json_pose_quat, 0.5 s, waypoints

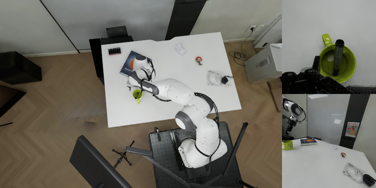R 507 357 183, -42 19 -89, 41 91 0, 88. Camera 195 376 1469, 22 -4 -98, -17 -98 1
{"arm": {"position": [0.507, 0.357, 0.183], "rotation": [0.231, -0.205, -0.950, -0.051], "gripper": 0.088}}

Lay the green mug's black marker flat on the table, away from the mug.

{"arm": {"position": [0.507, 0.365, 0.181], "rotation": [0.236, -0.219, -0.945, -0.054]}}
